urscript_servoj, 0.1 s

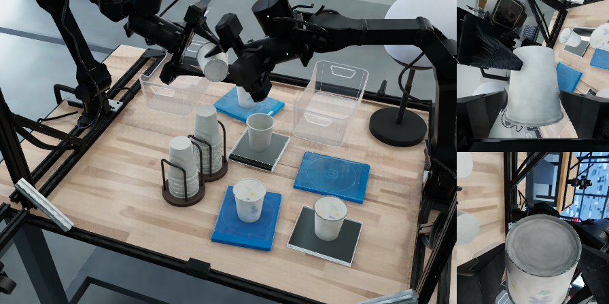R joints 14 103 99 -25 13 -85, -94 60 324, 1 88 -47, -4 47 88, 57. L joints -15 66 57 -12 -14 -115, -62 83 318, 0 -94 -35, -34 33 -88, 71. Camera -977 -293 917, 70 26 -66, 34 -94 0
servoj([0.2452, 1.8064, 1.7321, -0.4447, 0.2266, -1.4828]) # right
rq_move(72) # right
servoj([-0.2631, 1.1506, 1.0006, -0.2134, -0.2465, -2.0084]) # left
rq_move(28) # left

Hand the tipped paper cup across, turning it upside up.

rq_move(80) # right
servoj([-0.2616, 1.1505, 1.0016, -0.2160, -0.2463, -2.0083]) # left
rq_move(46) # left
